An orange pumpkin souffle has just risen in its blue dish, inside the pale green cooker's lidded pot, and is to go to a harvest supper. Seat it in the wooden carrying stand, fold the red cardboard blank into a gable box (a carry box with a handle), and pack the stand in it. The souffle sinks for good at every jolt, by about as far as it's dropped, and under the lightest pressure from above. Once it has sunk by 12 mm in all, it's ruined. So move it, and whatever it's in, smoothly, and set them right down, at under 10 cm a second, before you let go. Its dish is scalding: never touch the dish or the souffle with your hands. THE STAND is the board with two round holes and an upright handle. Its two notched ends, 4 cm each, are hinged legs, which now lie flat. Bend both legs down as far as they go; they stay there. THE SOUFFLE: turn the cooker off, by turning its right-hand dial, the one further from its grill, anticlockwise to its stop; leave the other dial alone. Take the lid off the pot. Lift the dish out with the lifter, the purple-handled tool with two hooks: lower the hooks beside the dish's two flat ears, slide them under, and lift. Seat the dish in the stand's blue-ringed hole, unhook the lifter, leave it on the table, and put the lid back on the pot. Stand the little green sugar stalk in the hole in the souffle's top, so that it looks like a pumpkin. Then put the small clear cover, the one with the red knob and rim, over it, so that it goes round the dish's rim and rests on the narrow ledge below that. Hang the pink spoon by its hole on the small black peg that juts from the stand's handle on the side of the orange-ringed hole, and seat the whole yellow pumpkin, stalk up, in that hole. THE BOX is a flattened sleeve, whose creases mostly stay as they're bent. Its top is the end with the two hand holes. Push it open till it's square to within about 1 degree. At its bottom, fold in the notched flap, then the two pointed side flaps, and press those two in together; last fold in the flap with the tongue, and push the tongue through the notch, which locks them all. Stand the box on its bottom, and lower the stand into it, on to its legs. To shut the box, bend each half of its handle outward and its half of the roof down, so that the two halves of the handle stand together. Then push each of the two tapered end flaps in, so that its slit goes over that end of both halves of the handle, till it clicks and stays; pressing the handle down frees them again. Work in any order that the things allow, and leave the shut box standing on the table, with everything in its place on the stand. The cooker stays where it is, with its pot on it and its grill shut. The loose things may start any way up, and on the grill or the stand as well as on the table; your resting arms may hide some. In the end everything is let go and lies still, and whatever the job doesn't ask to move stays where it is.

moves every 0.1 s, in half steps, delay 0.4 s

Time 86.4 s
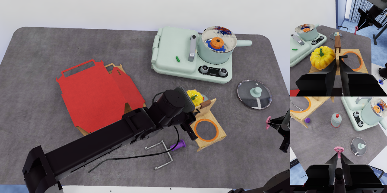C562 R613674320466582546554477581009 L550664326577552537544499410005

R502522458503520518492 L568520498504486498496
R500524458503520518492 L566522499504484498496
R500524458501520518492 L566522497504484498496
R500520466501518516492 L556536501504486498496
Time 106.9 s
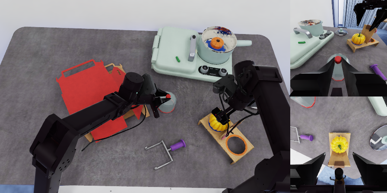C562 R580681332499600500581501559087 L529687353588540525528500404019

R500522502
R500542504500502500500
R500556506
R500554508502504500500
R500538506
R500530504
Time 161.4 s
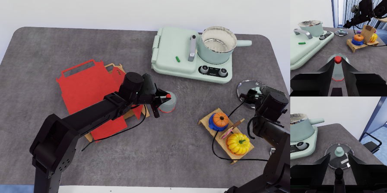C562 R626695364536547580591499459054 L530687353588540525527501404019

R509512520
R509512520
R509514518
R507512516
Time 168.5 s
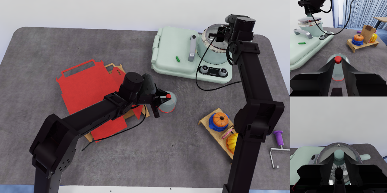C562 R589669425506550587600500493030 L530687353588540525527501404019

R500492508510500499490
R500490506508500498490
R500494504
R500494502
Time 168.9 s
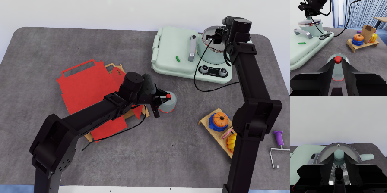C562 R588672426505550586600500494030 L530687353588540525527501404019

R498496502
R498500502
hold
hold
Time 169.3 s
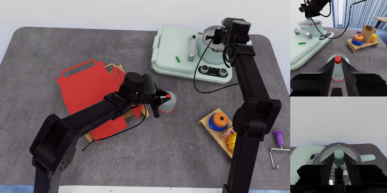C562 R588672427505549587600500494030 L530687353588540525527501404019

hold
hold
R500498500502500500519
R500500500500500500519
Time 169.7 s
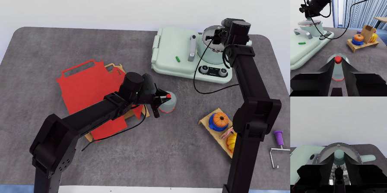C562 R588673427505548588600499494030 L530687353588540525527501404019

R500500500500500500512
R500498498
hold
hold
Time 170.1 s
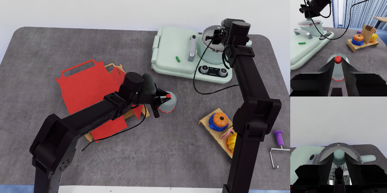C562 R588673427505547588600499494041 L530687353588540525527501404019

R498494500
R498494500
R499476484
R500460470
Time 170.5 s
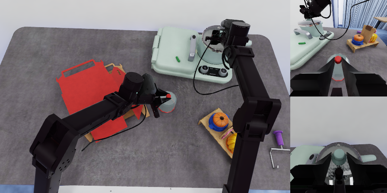C562 R588673427505547588600499494047 L530687353588540525527501404019

R492452456500506508500
R487458449497512514500
R485486451493522524500
R480506457492526530500
R480516459492528534500
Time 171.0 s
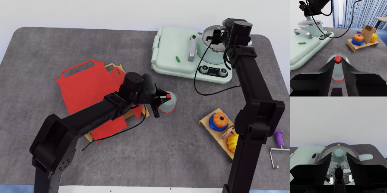C562 R588669423505547588600500494047 L530687353588540525527501404019

R484514459492530534500
R484508459494532534500
R484506459494532534500
R486510461494532534500
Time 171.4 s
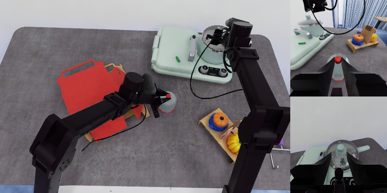C562 R584666415509550586597514481047 L530687353588540525527501404019

R486510461492532532500
R486510463492532532500
R486510463492532532500
R486512463492532532500
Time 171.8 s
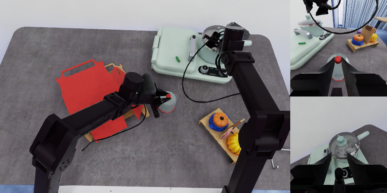C562 R581667408514555582587533464047 L530687353588540525527501404019

R488512465492532532500
R488512467492532532500
R488512467492532532500
R488510469492532532500
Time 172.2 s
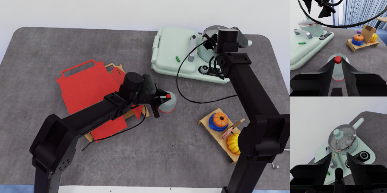C562 R577669401516561577571547447047 L530687353588540525527501404019

R487508471492532532500
R487508475492532532500
R487506477492532530500
R485506479492532530500
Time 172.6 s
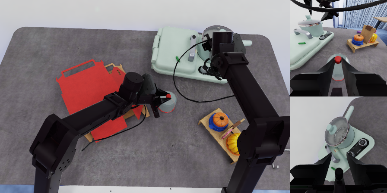C562 R573671396517568572549558434047 L530687353588540525527501404019

R485512481492532532500
R485516483490530532500
R483518485490530532500
R483516487490530532500
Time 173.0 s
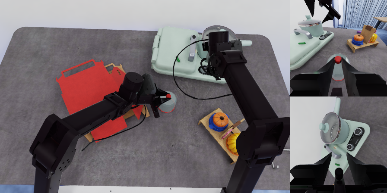C562 R569672392515573567523563426047 L530687353588540525527501404019

R481516489490530532500
R482516491490530532500
R482516491490530532500
R480516493488530531500
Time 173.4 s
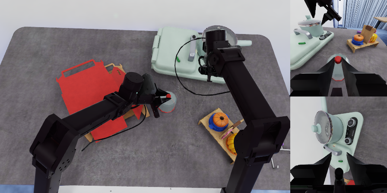C562 R566673391512578562495563422047 L530687353588540525527501404019

R478516495488530531500
R478518497488528531500
R480516497490528532500
R480516499490530532500
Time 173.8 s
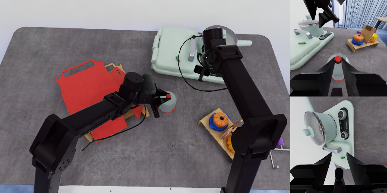C562 R562675390506582558469556424047 L530687353588540525527501404019

R478514503488530531500
R476516503488530531500
R476518501488530531500
R476518503488530531500
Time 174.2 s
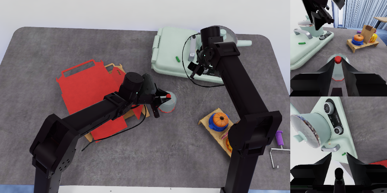C562 R557677391499584554445545429047 L530687353588540525527501404019

R476516505488528531500
R484514499491518520500
R486512499491516518500
R486512501491516518500
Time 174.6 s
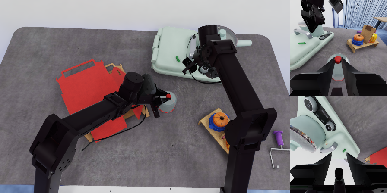C562 R553678393491585552425529440047 L530687353588540525527501404019

R484514501491516518500
R488512499493514514500
R488510501493512514500
R488510501493514514500
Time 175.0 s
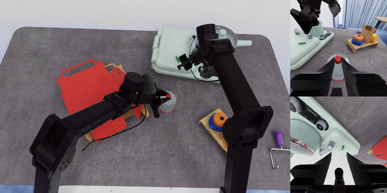C562 R549679395485584552415516450047 L530687353588540525527501404019

R488514501491514516500
R492510500493510510500
R496508496496504504500
R498508494
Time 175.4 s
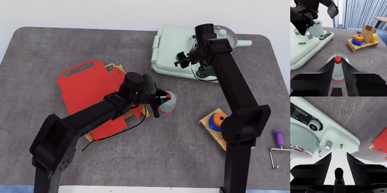C562 R547680396482584552410507457047 L530687353588540525527501404019

R500510494
R500506494
R502506492
R502506492
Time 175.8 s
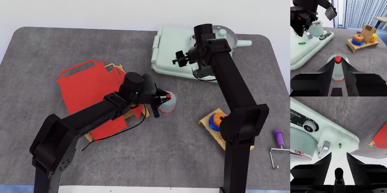C562 R545680397480583552408502461047 L530687353588540525527501404019

R500506492
R502504492
R502504492
R502504492
R500504492
R502506492
R502506492
R500504492
R502504494
R502504494
R502504492
R502504492
R502504492
R502504492
R502504492
R502504492
R502504492
R502504492
R502504494
R500502496
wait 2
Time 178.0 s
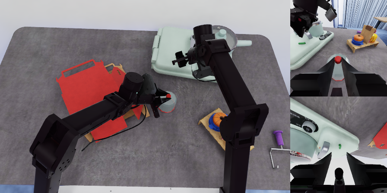C562 R545681397480583551408501461047 L530687353588540525527501404019

hold
R496516508498498500473
R491530514498498500473
R491530512498498500486
R491528512
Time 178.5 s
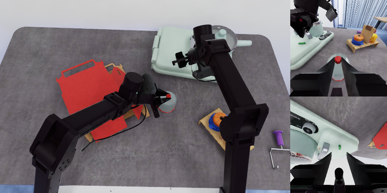C562 R545681397480584551408501461047 L530687353588540525527501404019

R491524514
R491526514500496500500
R493520510
R495514510
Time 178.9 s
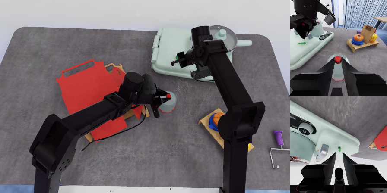C562 R544685398480584550408501461021 L530687353588540525527501404019

R495514510
R496514508
R494516508
R493518510
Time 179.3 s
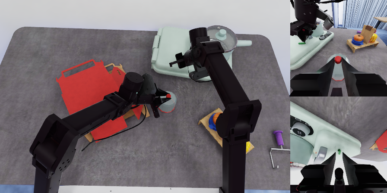C562 R543688400480585549408501461021 L530687353588540525527501404019

R496514508
R498510506
R498504504
R498506502
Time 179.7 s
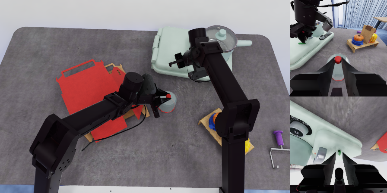C562 R543690401479584550408501460021 L530687353588540525527501404019

R498506502
R498508502
R498508502
R498508502
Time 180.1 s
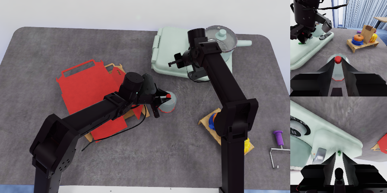C562 R543691402479584550408501460021 L530687353588540525527501404019

R498506502
R498508502
R498508502
R498508500
R498508500
R498508502
R498506500
R498506500
R498508500
R498508500
R498506502
R498506502
R498506500
R498508500
R498508500
R498508500
R498508500
R498508500
R498508500
R500504500
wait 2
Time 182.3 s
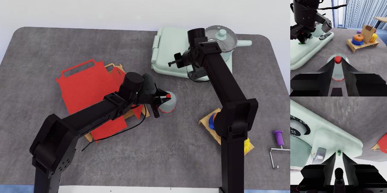C562 R543691402479584550408501460021 L530687353588540525527501404019

R500504500
R498504500
R498506500
R498506500
R500504500
R500502502
hold
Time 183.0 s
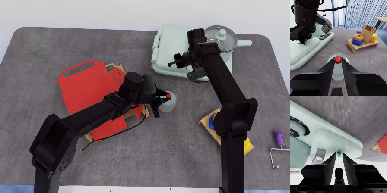C562 R542692402479584549408501460021 L530687353588540525527501404019

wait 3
R498500504
R498500506
R498500506
R498500504
R498500504
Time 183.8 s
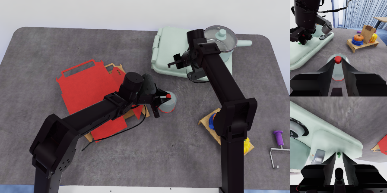C562 R542692402479584549408501460021 L530687353588540525527501404019

R498500504
hold
hold
hold
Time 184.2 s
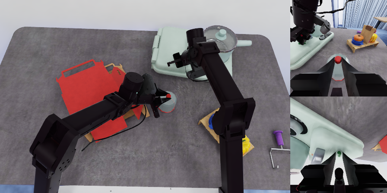C562 R542692404479584550409501460021 L530687353588540525527501404019

hold
R498500500500500500479
R500500500500500500479
R500500500500500500491
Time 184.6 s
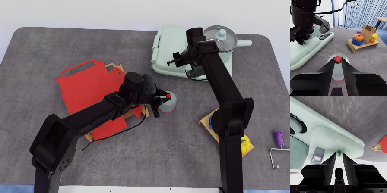C562 R542692404479584550409501460021 L530687353588540525527501404019

R500500500500500500491
R500500500500500500491
hold
hold
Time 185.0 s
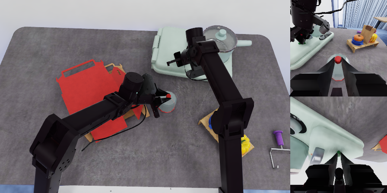C562 R541692404479584549409501459009 L530687353588540525527501404019

R504482492
R509466486
R516458463496494492491
R521450445497488484491
R526468431495482476491
R528488425494480470491
R519496449495484478491
R519492449495484478491
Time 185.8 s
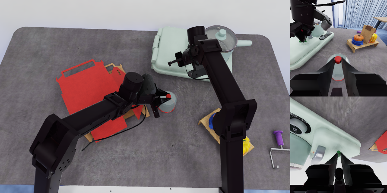C562 R542688399480586547410502457009 L530687353588540525527501404019

R525492437493480472491
R523490451495486478491
R521490449497484476491
R525494435493480472491
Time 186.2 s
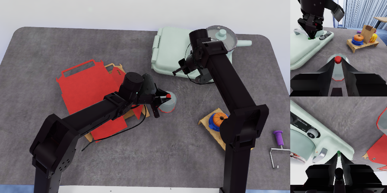C562 R546685388487590541416512447009 L530687353588540525527501404019

R520490453495484478491
R522488453497484476491
R525494439494480470491
R530490431492476466491
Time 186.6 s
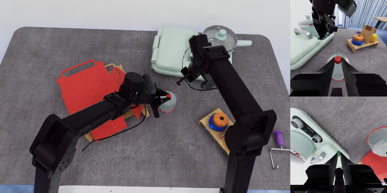C562 R549685377496593536425521437009 L530687353588540525527501404019

R530488431492474466491
R532490434492474464491
R531488438492474464492
R529488441492474464492
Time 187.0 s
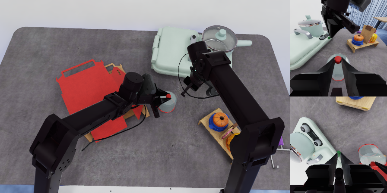C562 R552684366506595532438528427009 L530687353588540525527501404019

R529488441492476464492
R529488445492476464492
R529488449492474464492
R530486454492474464492
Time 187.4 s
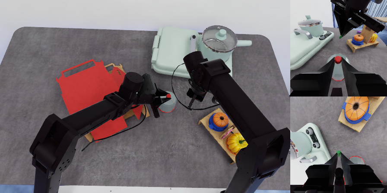C562 R556682354520594529458534416009 L530687353588540525527501404019

R528486457492474462491
R528486461492474462491
R526486463492474464492
R526484467492476464491
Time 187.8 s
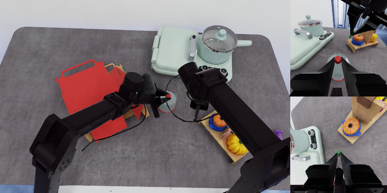C562 R559682345534590527479535409009 L530687353588540525527501404019

R526482469492474462491
R526482471492474462491
R525482475494474462491
R525482479494474464491
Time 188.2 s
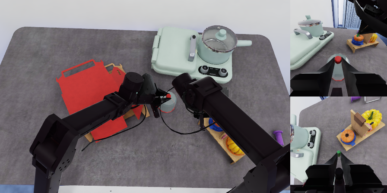C562 R562681338546584528500532405009 L530687353588540525527501404019

R525482481492474464491
R523480483492474462491
R523482485492474462491
R525484487494474464491
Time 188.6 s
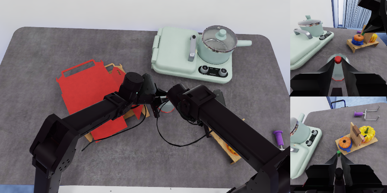C562 R565679333559574533524523406009 L530687353588540525527501404019

R527484487494474464491
R526494495497482474491
R526504503501490484491
R522506507502494492491
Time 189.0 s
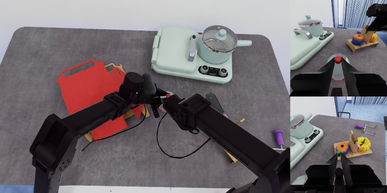C562 R567678329567563538543509410009 L530687353588540525527501404019

R520502505504496494491
R516500505504498494491
R516500505504498496491
R518500503
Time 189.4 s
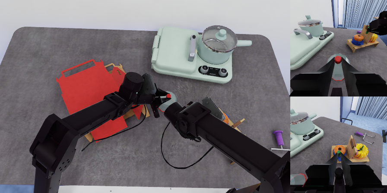C562 R571680328570556543553500415009 L530687353588540525527501404019

R518500503
R516500503
R512496503
R508492500
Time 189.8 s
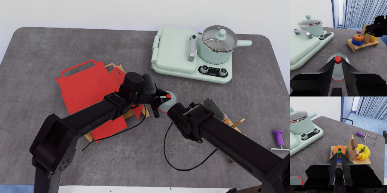C562 R572682329570556544554499416009 L530687353588540525527501404019

R508490500
R508490498
R508490498
R508490498
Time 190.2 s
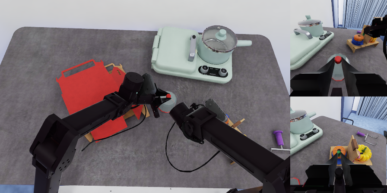C562 R574684329570556545554500416009 L530687353588540525527501404019

R508490498
R506490498
R506492500
R504496500
R504496500
R502496500
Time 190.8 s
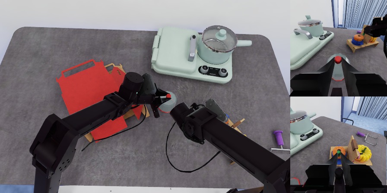C562 R574683329570555545554500416009 L530687353588540525527501404019

R502496500
R502496500
R502496500
R502496500
R502498500
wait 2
R512502507
R521506511500500498492
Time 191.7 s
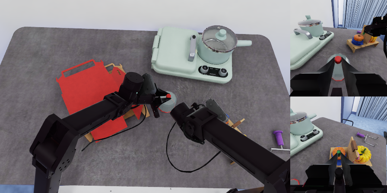C562 R575683330570554546554500416009 L530687353588540525527501404019

R515504511
R511504511
R511506511
R509506511
R506508508
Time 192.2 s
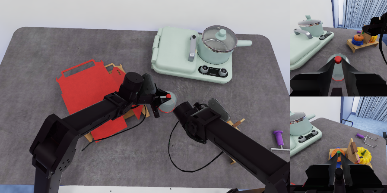C562 R577683330571554545554499416009 L530687353588540525527501404019

R506508506
R504510504
R502510504
R500510504
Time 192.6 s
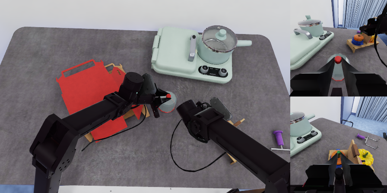C562 R579684332571554545554499416009 L530687353588540525527501404019

R500510504
R498508502
R498506502
R498504502
